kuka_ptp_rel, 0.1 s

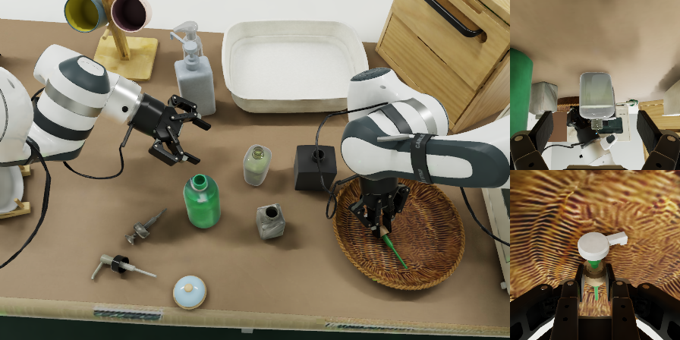R joints 128 -20 -109 -128 -20 100 7, 366 -284 27, -46 -26 -85, 47 -88 1, 26. L joints -18 13 5 -122 -67 112 -48, 514 103 88, -12 -83 -54, 99 -17 3, 87. Camera -3 1 851, 52 -1 -86, 4 -100 4

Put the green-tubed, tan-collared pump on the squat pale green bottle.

R: GRIP(0.0)
L: PTP_REL {A1 -0.19, A2 0.37, A3 -0.14, A4 0.36, A5 0.08, A6 -0.13, A7 -0.08}
L: GRIP(87.0)
